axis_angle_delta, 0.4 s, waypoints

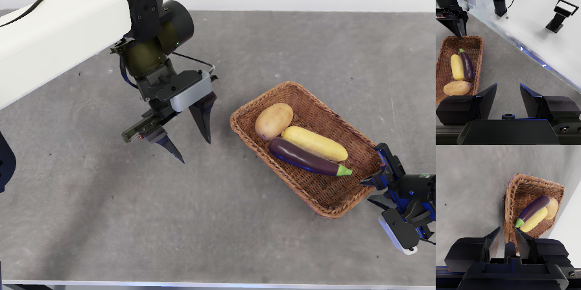R 264 -279 63, 45 37 -82, 63 52 58, 30. L 280 33 156, -34 -40 -85, -68 73 -7, 49. Camera -33 -22 617, 57 2 -82, 4 -100 0

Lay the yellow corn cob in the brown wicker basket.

right position: -4.8 -2.9 6.4; rotation: 0.69 0.28 0.66 1.4; gripper: 3.0
left rotation: -0.60 0.79 -0.12 0.1; gripper: 5.0
